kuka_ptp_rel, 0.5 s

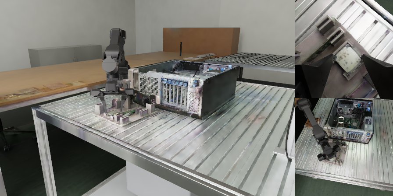R joints -18 130 98 -34 -2 -3, 501 -160 35, 40 -10 -91, -26 -96 -1, 60. Camera 1390 -309 373, -90 31 -30, 32 95 0

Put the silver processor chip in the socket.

PTP_REL {A1 -0.05, A2 -0.48, A3 -1.09, A4 1.23, A5 -0.01, A6 -0.09}
GRIP(47.8)
